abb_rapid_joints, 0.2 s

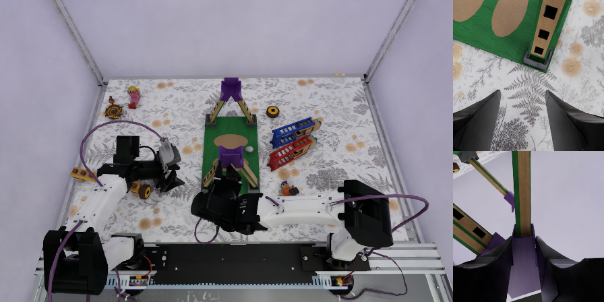R joints 80 93 61 -21 55 -107, 221 32 192, 87 19 -45, -1 93 38, 25. L joints -3 65 37 -28 54 50, 238 174 107, 30 -81 -50, -94 -34 -1, 53. Camera -169 11 944, 51 1 -86, 1 -100 -1
T_ROB_R: MoveAbsJ [79.7,93.2,61.2,-20.7,55.3,-107.3], vmax, fine, tool0;
T_ROB_R: g_MoveTo 25.1;
T_ROB_L: MoveAbsJ [-2.7,65.0,37.0,-28.3,53.7,50.3], vmax, fine, tool0;
T_ROB_L: g_MoveTo 53.1;

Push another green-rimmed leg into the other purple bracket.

T_ROB_R: MoveAbsJ [80.0,94.0,60.0,-18.8,55.5,-107.1], vmax, fine, tool0;
T_ROB_R: g_MoveTo 0.0;
T_ROB_L: g_MoveTo 53.3;
